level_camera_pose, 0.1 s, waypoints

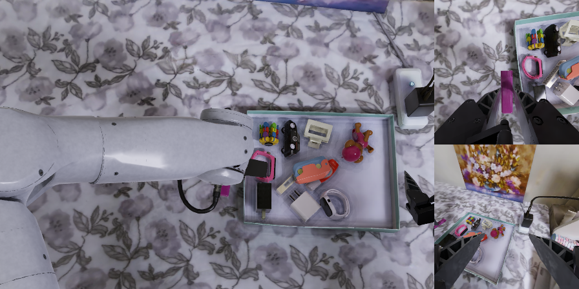R 347 885 254, -20 56 80, 97 -2 26, 78. L 16 1014 282, 2 99 13, 99 0 -16, 21. Camera 1091, 0 95 32, 100 0 0
R587721313480556580597498526078 L504754321502599513599500484021

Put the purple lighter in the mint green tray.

L509753322501599514600499502000
